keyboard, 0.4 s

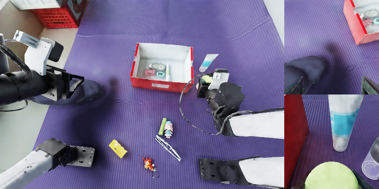R 275 501 288, 6 38 92, 100 -2 -5, 43. L -225 300 196, 27 72 65, 92 0 -38, 65. Camera 560, -4 92 40, 100 4 0

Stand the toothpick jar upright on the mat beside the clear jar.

R> s2 k1 z31
